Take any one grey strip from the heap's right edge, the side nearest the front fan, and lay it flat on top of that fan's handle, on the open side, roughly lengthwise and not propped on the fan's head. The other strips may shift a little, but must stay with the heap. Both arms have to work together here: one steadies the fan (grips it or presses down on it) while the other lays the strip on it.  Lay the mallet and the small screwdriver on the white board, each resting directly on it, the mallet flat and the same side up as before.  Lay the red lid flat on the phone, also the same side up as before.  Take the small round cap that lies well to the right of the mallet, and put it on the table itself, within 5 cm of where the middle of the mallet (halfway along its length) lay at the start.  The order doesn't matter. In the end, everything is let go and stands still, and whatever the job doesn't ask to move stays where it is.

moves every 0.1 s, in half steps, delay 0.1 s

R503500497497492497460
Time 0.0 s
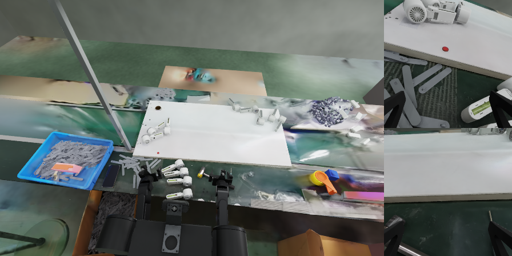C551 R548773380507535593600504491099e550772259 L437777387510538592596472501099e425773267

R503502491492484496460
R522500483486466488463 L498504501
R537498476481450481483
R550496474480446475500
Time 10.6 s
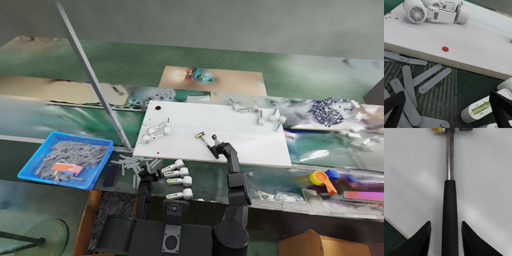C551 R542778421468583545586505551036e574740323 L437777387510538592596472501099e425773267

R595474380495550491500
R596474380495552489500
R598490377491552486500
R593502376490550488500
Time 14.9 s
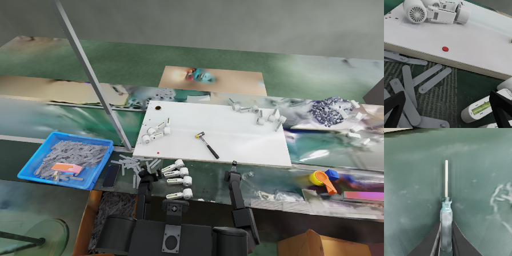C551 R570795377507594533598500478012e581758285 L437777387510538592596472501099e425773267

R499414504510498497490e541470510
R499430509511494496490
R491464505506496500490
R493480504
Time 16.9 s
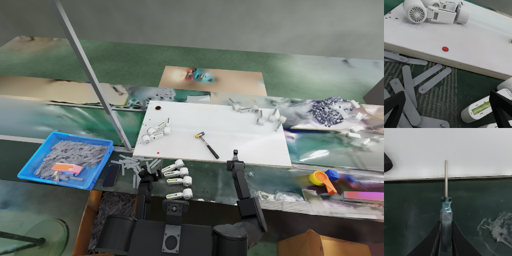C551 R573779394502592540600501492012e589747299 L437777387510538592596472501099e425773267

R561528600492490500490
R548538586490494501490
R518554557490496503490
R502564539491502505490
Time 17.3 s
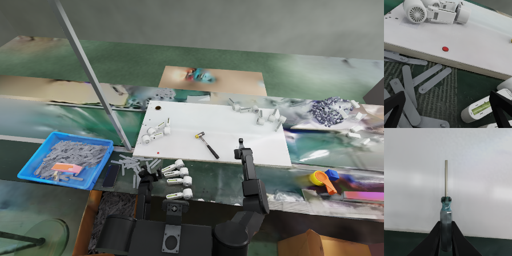C551 R589779414503591541600497501012e591734315 L437777387510538592596472501099e425773267

R466566525492498507490
R447568519492496509490
R446540515496494508490
R451522511497496505490
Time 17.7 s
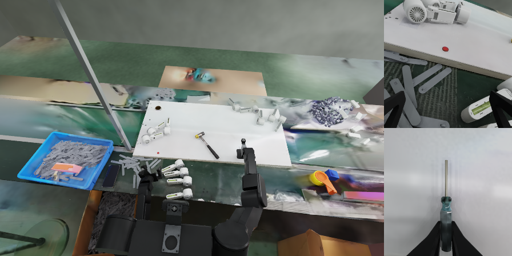C551 R593787417502592538600498499012e589730321 L437777387510538592596472501099e425773267

R447514512499494504490
R445514513499494504490
R445512513499494504490
R443512513500494506490
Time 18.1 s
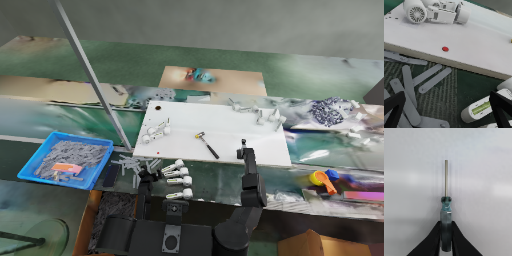C551 R593788417503592538600497499012e588730322 L437777387510538592596472501099e425773267

R455510510499496504490
R478506505
R494504502
R498502501
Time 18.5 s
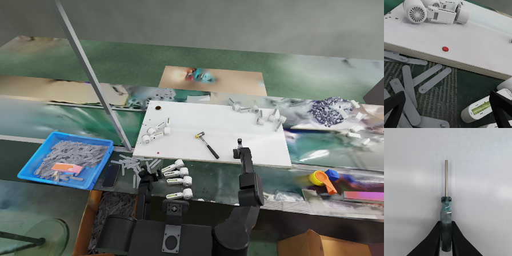C551 R587789419500593538600500501012e586731323 L437777387510538592596472501099e425773267

R496502499
R496502499
R496502499500498500518
R496502499501498502518
R496502499500500500514
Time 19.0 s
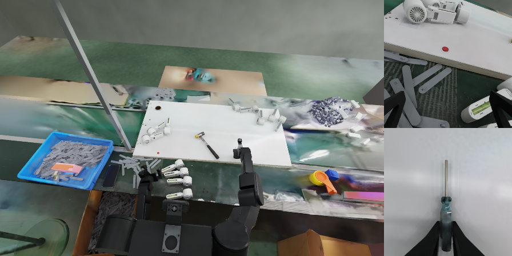C551 R587789419500593538600500501020e586731324 L437777387510538592596472501099e425773267

hold
hold
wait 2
R500486500
R500472500
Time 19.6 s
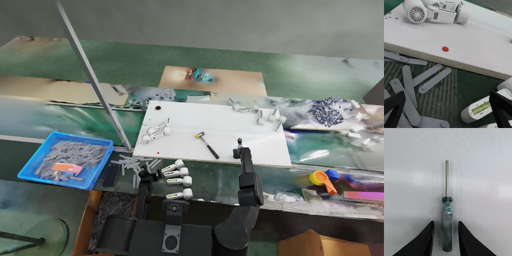C551 R587789419500593537600500501028e586731324 L437777387510538592596472501099e425773267

R505454496503500501527
R515442489503500501527
R546460458502504499515
R570480430501508497500
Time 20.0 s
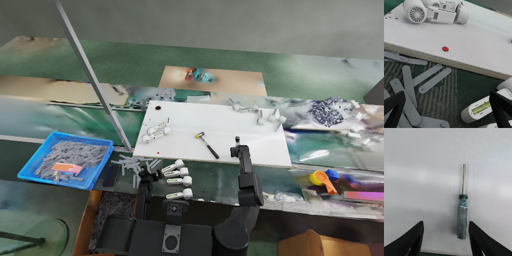C551 R581783418497593536600502505053e587732321 L437777387510538592596472501099e425773267

R609498395496512493500
R625494383496514493500
R615488386498512492500
R606482389500510492500
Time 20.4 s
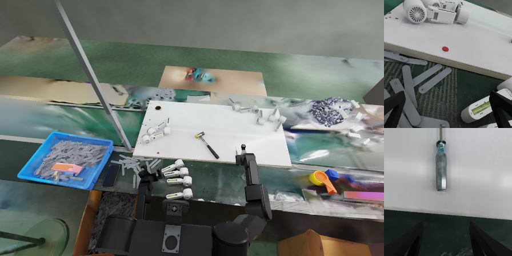C551 R591785400497595532600503500054e595737306 L437777387510538592596472501099e425773267

R594482404500510492500
R590482413499510490500
R570478442500506494500
R560478458500504492500e542462460
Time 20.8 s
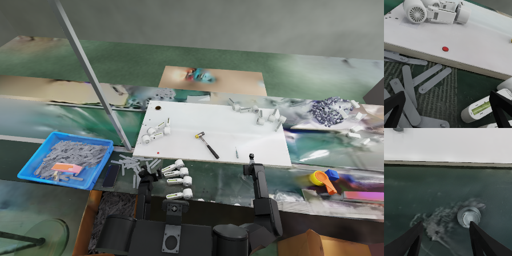C551 R600787384499595531600503496054e602737291 L437777387510538592596472501099e425773267

R552476478500504492500e535462477
R550478480499502490500
R542482487500504494500
R540484487500504492500
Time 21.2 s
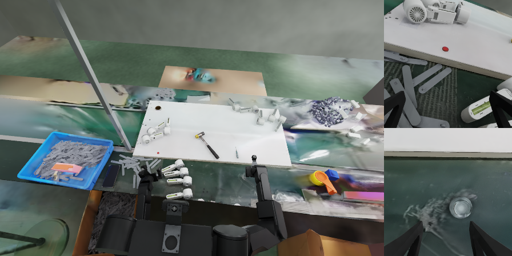C551 R602786382499595531600503495054e605735288 L437777387510538592596472501099e425773267

R542484487500504492500
R539484486500502494500
R534486487498502494500
R519492494
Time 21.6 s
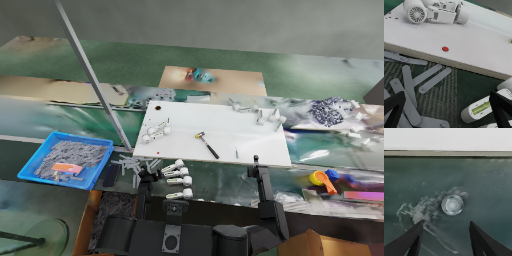C551 R606784380501595531600501493054e606734287 L437777387510538592596472501099e425773267

R506496500
R504496501
R504496501
R504496501
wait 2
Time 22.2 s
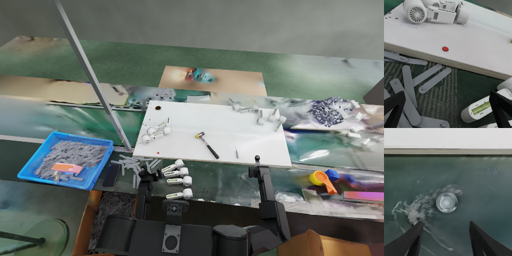C551 R607784380502595531600500493054e607733286 L437777387510538592596472501099e425773267

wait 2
R500516506
R500532515
R496550520
R487564525
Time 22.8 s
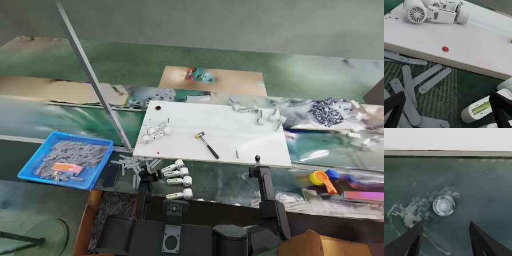C551 R610786381503595531600499493054e607733287 L437777387510538592596472501099e425773267

R479562519
R460558519498498507500
R451542517500496508500
R450534514499498509500
